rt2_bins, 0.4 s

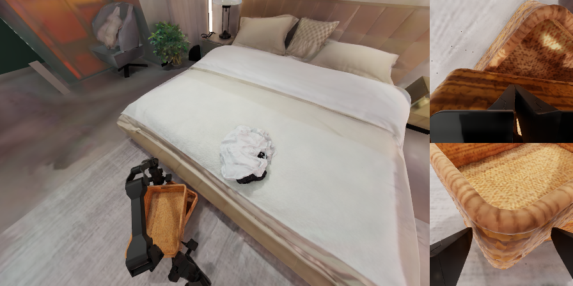R 21 214 208, -5 83 -55, 100 5 -2, 76. L 209 591 192, -25 -24 -94, 73 -69 -1, 0. Camera 238 92 1154, 45 34 -82, 59 -81 -1

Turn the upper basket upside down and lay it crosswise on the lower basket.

0 129 128 135 126 129 131 51 127 127 136 128 128 128 255
